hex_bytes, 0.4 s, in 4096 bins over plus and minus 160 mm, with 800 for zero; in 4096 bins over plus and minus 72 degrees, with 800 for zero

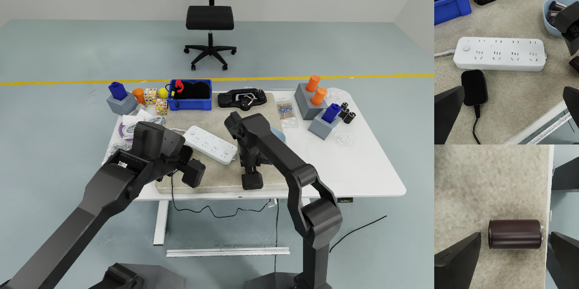R 126 640 345, 17 99 2, 4 1 -100, 60. L -84 502 319, 38 65 65, 86 0 -51, 85. Camera 733, 2 81 58, 100 -2 0

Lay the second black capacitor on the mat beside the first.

8EC6856098AF8406DC4CA800800800800800800012
